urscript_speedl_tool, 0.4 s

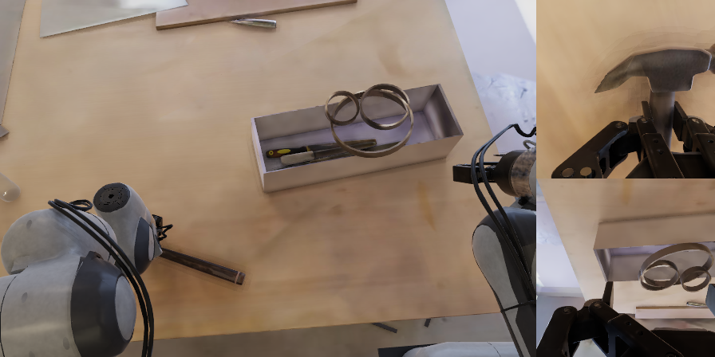R 392 727 366, -2 86 51, -100 2 -7, 88. L -304 1100 320, -1 100 -1, 31 1 95, 25. Camera 1132, -1 90 43, 100 1 0

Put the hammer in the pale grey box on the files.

speedl(in_tool([0.000, 0.000, 0.000, 0.00, 0.00, 0.00]), a=5) # right
rq_move(0) # right
speedl(in_tool([-0.053, 0.155, -0.209, 0.05, 0.32, -0.41]), a=5) # left
rq_move(255) # left
